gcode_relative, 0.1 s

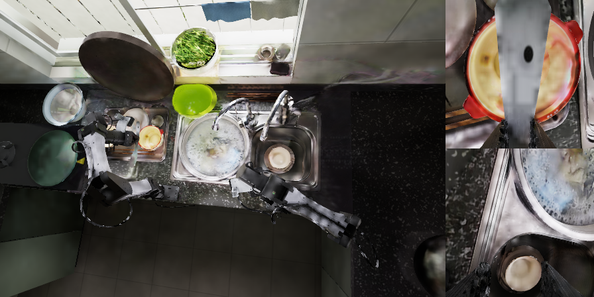R 80 -139 170, 18 38 -91, 93 24 29, 36. L 231 396 142, 21 -26 -94, -16 -96 23, 17. Camera -6 -211 1155, 20 19 -96, 9 -98 -17

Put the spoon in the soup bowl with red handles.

T1 G91 G1 X0.0 Y0.0 Z0.0 A0.0 B0.0 C0.0 S36.3
T2 G91 G1 X15.9 Y-17.3 Z6.9 A0.0 B-4.5 C-7.6 S0.0
